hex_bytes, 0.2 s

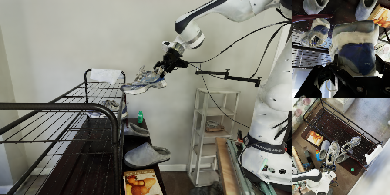R 66 96 798, -54 75 -38, 54 -3 -84, 72. Camera 510, 1 27 96, 100 -5 0

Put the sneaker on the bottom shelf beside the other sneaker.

8718E18127D28157DBA08
